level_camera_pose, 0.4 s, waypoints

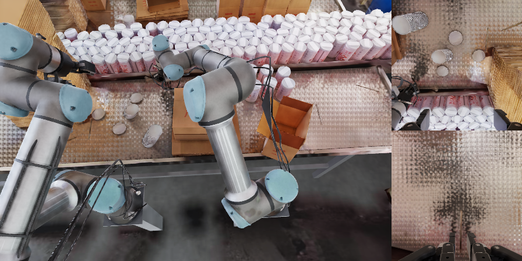R -177 993 829, -4 99 13, -95 0 -31, 20. L -413 597 542, -4 87 49, -100 -1 -5, 88. Camera 1020, -2 88 47, 100 2 0
R456748457496599513405500469020 L397649386496587549400499495088

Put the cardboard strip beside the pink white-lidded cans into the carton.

R456752458496599513405500470020
